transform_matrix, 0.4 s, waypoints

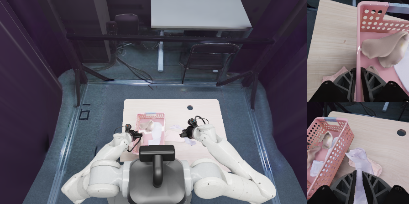R 320 -196 264, 44 29 -85, 36 -92 -14, 9. L 368 115 123, 55 -30 -78, -8 -95 31, 6. Camera -119 32 1367, 51 -3 -86, -1 -100 3
right matrix: 0.826 0.356 0.437 0.320 0.243 -0.925 0.293 -0.196 0.509 -0.136 -0.850 0.264; gripper: 0.009
left matrix: 0.834 -0.076 0.547 0.368 0.110 -0.948 -0.298 0.115 0.541 0.309 -0.782 0.123; gripper: 0.006

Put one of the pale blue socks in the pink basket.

right matrix: 0.839 0.284 0.464 0.334 0.179 -0.950 0.257 -0.191 0.513 -0.133 -0.848 0.289; gripper: 0.000
left matrix: 0.833 -0.076 0.547 0.368 0.110 -0.948 -0.298 0.115 0.542 0.309 -0.782 0.123; gripper: 0.000
